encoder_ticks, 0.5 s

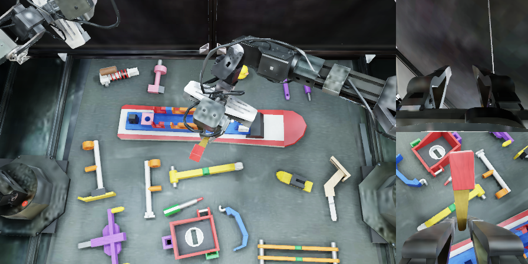R joints -29 22 -13 37 80 -102, 114 8 167, -50 29 -82, 42 91 7, 11. L joints 53 -25 30 35 20 15, 365 257 336, 85 -39 -37, 52 44 74, 34. Camera -127 -7 849, 35 5 -94, 3 -100 -4
1716,2301,1904,2472,2959,893,11,2652,1763,2389,2445,2278,2217,34

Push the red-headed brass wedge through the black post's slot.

1741,2180,2056,2587,2910,852,0,2631,1774,2438,2470,2060,2245,34
